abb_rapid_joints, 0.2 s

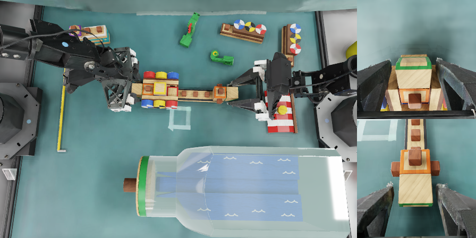R joints -27 13 71 -27 -56 2, 77 -149 36, 3 87 -48, 100 -3 0, 44. L joints 16 7 39 -10 29 -154, 85 113 39, 0 -28 -96, 100 -4 1, 45. Camera -126 4 667, 21 -1 -98, 1 -100 1
T_ROB_R: MoveAbsJ [-27.3,13.2,71.3,-26.8,-56.1,1.5], vmax, fine, tool0;
T_ROB_R: g_MoveTo 43.6;
T_ROB_L: MoveAbsJ [16.5,6.5,38.6,-9.6,28.7,-153.6], vmax, fine, tool0;
T_ROB_L: g_MoveTo 45.1;

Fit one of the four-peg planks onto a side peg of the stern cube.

T_ROB_R: MoveAbsJ [-27.2,12.9,70.9,-26.8,-55.9,1.8], vmax, fine, tool0;
T_ROB_R: g_MoveTo 43.8;
T_ROB_L: MoveAbsJ [16.5,6.5,38.6,-9.6,28.8,-153.6], vmax, fine, tool0;
T_ROB_L: g_MoveTo 45.2;
